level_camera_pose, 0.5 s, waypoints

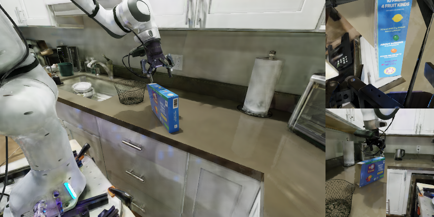R 1 203 691, 29 91 -31, 88 -13 45, 88. Camera 430, 1 44 90, 100 -2 0
R500551423529591469588487545088

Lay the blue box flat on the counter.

R503561419529591469588487545083
